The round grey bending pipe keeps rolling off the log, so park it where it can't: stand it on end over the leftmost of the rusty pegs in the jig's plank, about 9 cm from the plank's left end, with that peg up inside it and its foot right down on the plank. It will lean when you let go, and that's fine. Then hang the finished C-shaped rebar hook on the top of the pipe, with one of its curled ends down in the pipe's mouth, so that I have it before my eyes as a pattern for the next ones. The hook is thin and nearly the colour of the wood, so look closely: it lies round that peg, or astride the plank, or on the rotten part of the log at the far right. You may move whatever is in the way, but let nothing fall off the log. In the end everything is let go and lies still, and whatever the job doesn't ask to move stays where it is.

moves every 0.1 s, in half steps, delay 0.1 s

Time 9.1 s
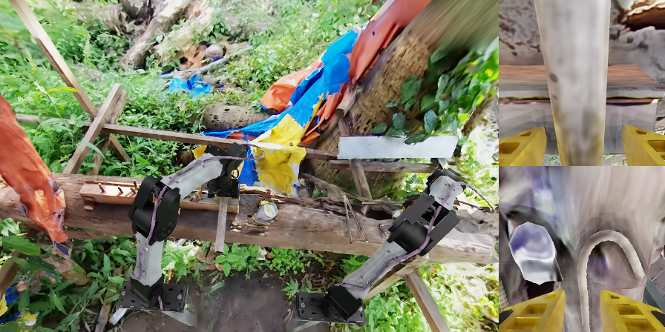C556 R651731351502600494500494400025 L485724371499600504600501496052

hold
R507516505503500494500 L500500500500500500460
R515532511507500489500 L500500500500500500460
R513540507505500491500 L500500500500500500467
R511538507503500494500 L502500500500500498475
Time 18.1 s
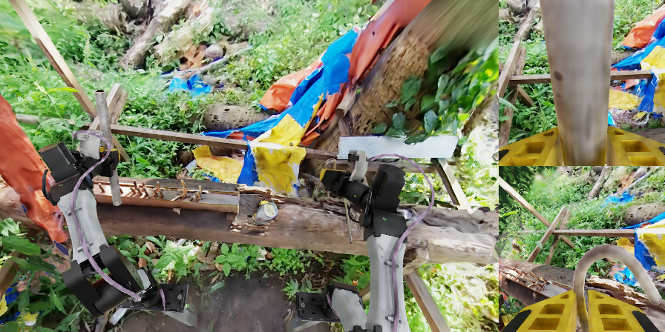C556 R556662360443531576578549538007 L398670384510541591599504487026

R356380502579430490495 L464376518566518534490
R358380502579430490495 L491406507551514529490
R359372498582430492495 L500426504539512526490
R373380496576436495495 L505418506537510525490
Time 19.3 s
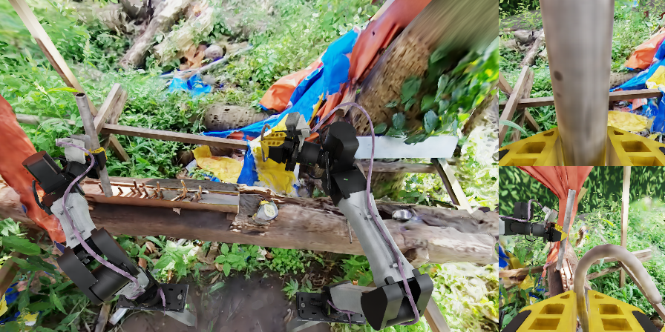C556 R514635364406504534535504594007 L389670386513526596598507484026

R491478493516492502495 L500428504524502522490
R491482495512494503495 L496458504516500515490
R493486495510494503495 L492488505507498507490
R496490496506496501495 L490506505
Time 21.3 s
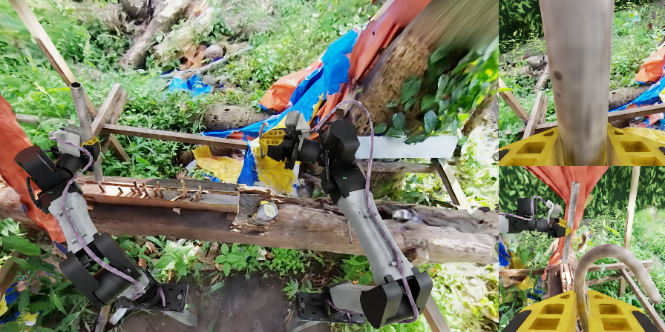C556 R512632363405501530530498595007 L389659386512515598597519485026

L499518488
L503514492504504504490
L505510493505506506490
L508512495507506505490
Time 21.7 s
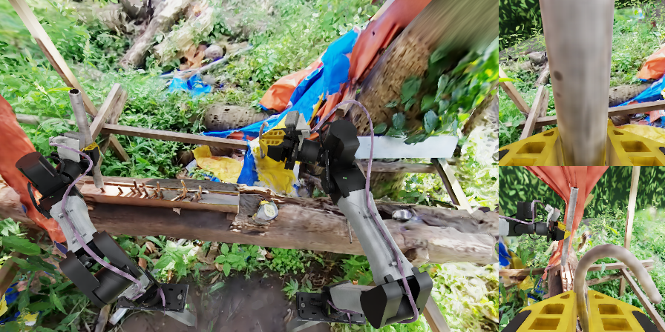C556 R512632363405501530530498595007 L387664385510516598597518487026

L506518495505506506490
L504528496502506504490
L500530498502506504490
L500534500502506502490
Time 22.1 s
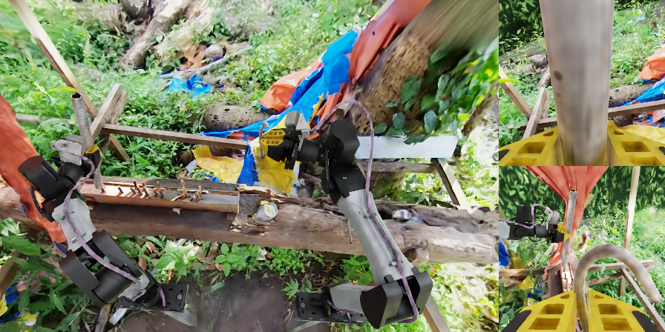C556 R512632363405501530530498595007 L386667385510514598597520487026

L500538502
L502536502502506502490
L502532502502506504490
L506530499502506502490
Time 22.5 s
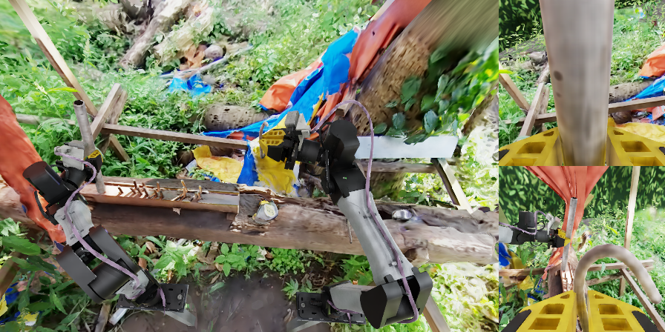C556 R512632363405501530530498595007 L385673385510516598597519487026

L508530497502506502490
L510520497502506502490
L510516497
L508516499
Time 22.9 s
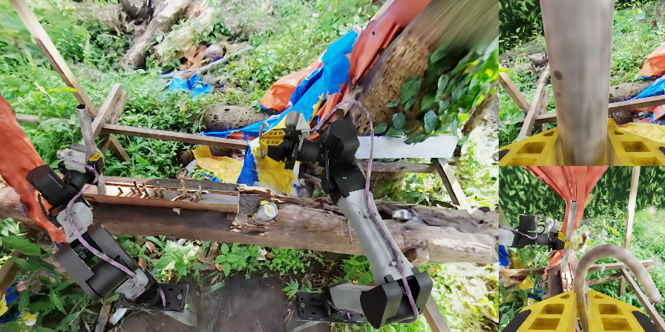C556 R512632363405501530530498595007 L385676385510514598597520487026

L508516499
L506516499
L506516499
L506516499
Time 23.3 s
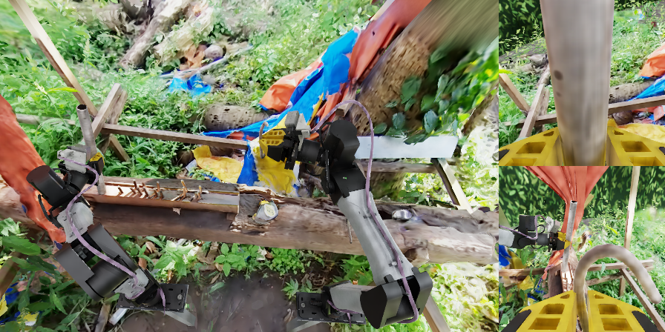C556 R512632363405501530530498595007 L385676385511514598597520487026

L506516499
L504516500
L502514500
L502514500496500496490
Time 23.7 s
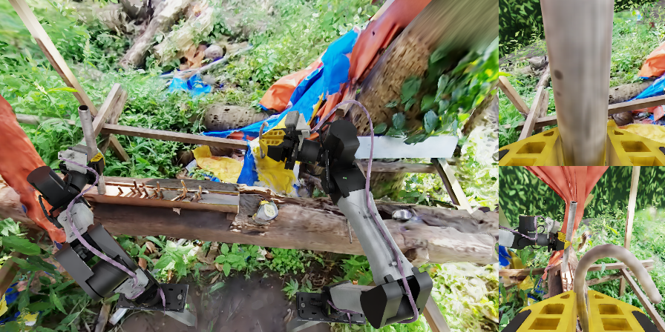C556 R512632363405501530530498595007 L386676385512513598597522485026

L500514500495500494490
L500514500495500494490
L500514500495500494490
L500514500495500494490
L500514500495500494490
L500512500495498494490
L500512498495498494490
L500512498496498496490
L500512498496498496490
L500512498496498496490
L500512498496498496490
L500512498496498496490
L500512498496498496490
L500512498496498496490
L500512500496498496531
L500512498496500496531
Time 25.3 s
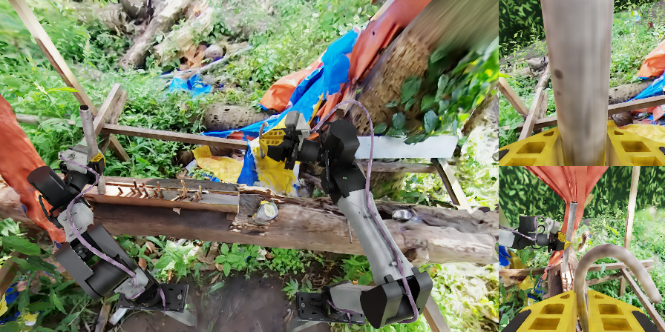C556 R512632363405501530530498595007 L386676385513513598596522485030

L500510500496500496526
L498490502
L498480502505500506500
L498478502507500505500
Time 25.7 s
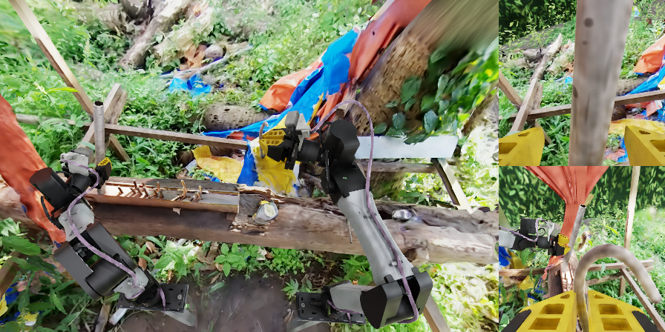C556 R512632363405501530530498595007 L386680384513517598597517485055

L498476502507500505500
L498478502507500505500
L505480473504506502500
L515484446502512498500
L532478420501520494500
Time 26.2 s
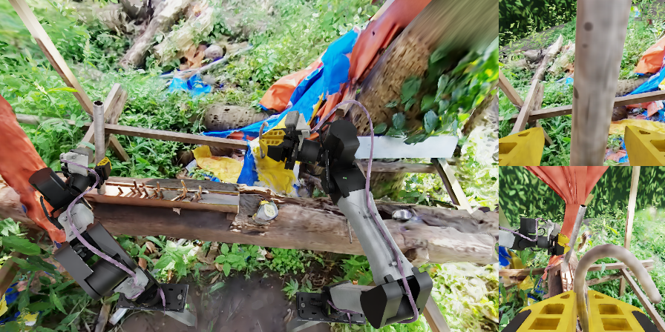C556 R512632363405501530530498595007 L385679383512516598597518485055

L555478408499528488500
L603482427498544484500
L640484450496556480500
L666478470498564478500
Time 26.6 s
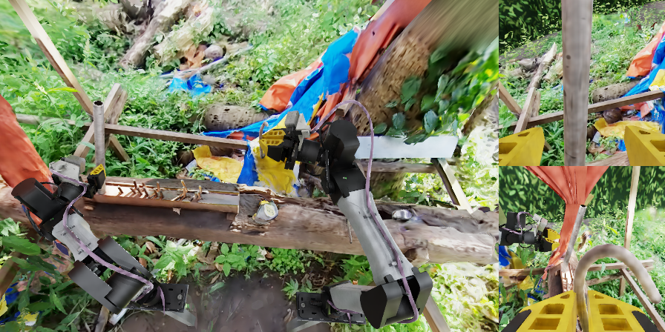C556 R512632363405501530530498595007 L393671371524513596595519474055

L677470479498568478500
L675458481500570482500
L667450481503568486500
L663444482505566487500
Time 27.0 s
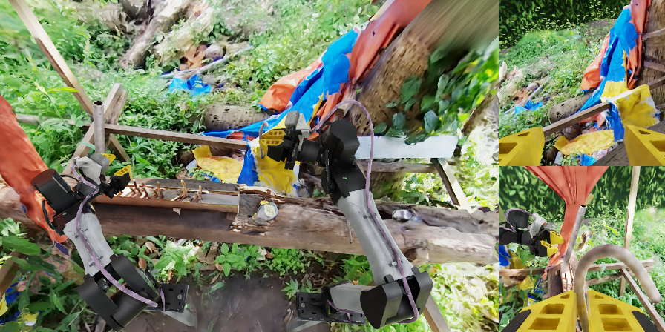C556 R512632363405501530530498595007 L416666371552510585583515447055

L663444480505564487500
L661442480505564487500
L657438480507562487500
L655436481507562487500
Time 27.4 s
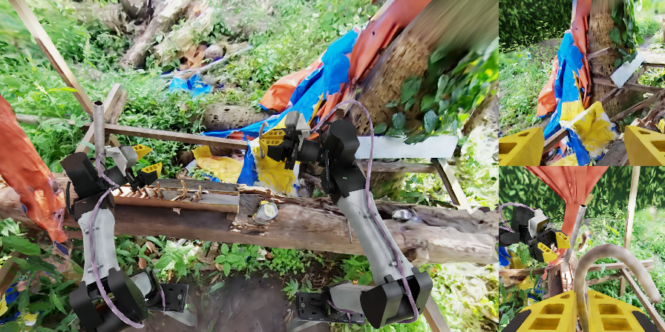C556 R512632363405501530530498595007 L443658369579505561560515422055

L653440481505562485500
L649444483501562486500
L647446483499562486500
L645450488497558488500
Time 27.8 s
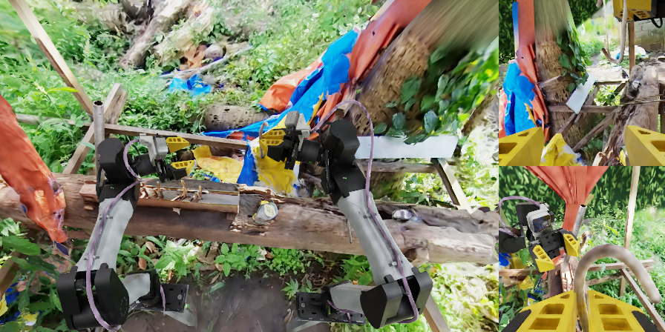C556 R512632363405501530530498595007 L470650367595498530530515406055

L642456492495552488500
L628472495491538493500
L614486499488524497500
L586490498490512499500
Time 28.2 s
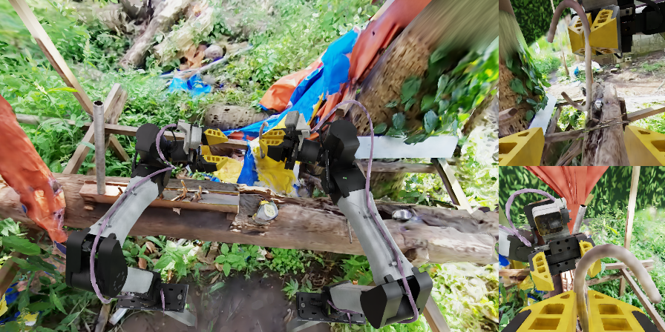C556 R512632363405501530530498595007 L494644365600494500501514401055

L568494497492506501500
L539506504492500501500
L519512510492498501500
L507514513492496503500
